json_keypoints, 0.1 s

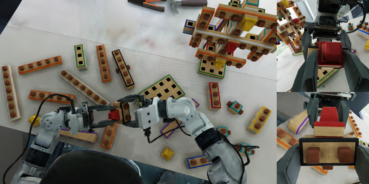R 246 52 115, -20 93 -32, 79 34 51, 63. L 226 74 132, 31 -95 7, -84 -31 -44, 31. Camera 90 -33 687, 37 9 -92, 24 -97 0
{"right": {"points": [269.7, -59.6, 153.3, 212.7, 37.5, 94.5, 278.6, 66.0, 136.5]}, "left": {"points": [188.4, 188.0, 122.8, 204.8, 66.4, 120.2, 247.5, 82.4, 142.9]}}

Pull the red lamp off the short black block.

{"right": {"points": [270.7, -68.7, 151.0, 235.8, 34.2, 95.8, 270.9, 47.9, 115.6]}, "left": {"points": [192.6, 187.1, 121.1, 221.4, 70.4, 127.5, 238.1, 76.7, 136.6]}}
